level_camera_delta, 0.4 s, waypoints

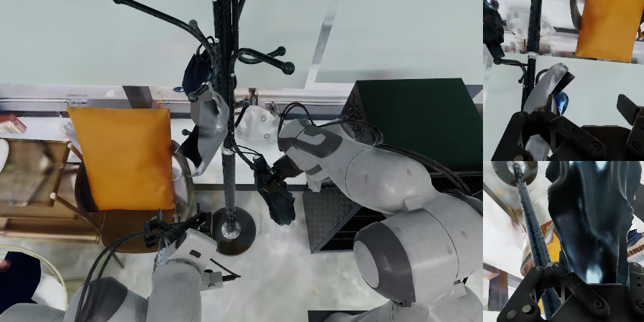R 95 985 449, -58 81 -10, -31 -33 -89, 66. L -135 738 268, -13 54 83, -99 0 -15, 88. Camera 1924, 2 88 48, 100 -2 0

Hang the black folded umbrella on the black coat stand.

R437572526534489531461 L500500500
